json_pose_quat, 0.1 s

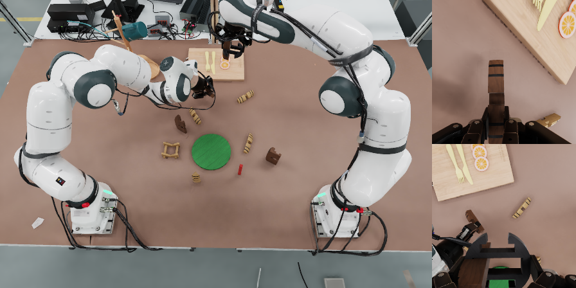R 530 -77 366, 0 0 -100, -24 -97 0, 83. L 540 28 69, 26 -46 -85, 53 -67 52, 21. Camera -281 -27 1123, 44 2 -90, 2 -100 -1
{"right": {"position": [0.530, -0.077, 0.366], "rotation": [0.002, -0.993, 0.121, -0.002], "gripper": 0.083}, "left": {"position": [0.540, 0.028, 0.069], "rotation": [0.269, 0.911, 0.307, 0.051], "gripper": 0.021}}

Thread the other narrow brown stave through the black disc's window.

{"right": {"gripper": 0.044}, "left": {"position": [0.532, 0.017, 0.072], "rotation": [0.210, 0.944, 0.236, 0.091], "gripper": 0.000}}
